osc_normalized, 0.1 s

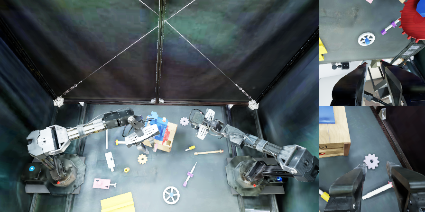R 256 -185 153, 51 55 -66, 85 -42 31, 32. L 68 30 233, -35 -38 -85, 36 -90 25, 20. Camera -214 21 1231, 45 -3 -89, 0 -100 3

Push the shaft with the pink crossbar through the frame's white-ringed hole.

[0.031, -0.037, -0.015, -0.177, -0.035, 0.143, -0.11, 0.000, 0.000, 0.000, 0.000, 0.000, 0.000, 0.33]
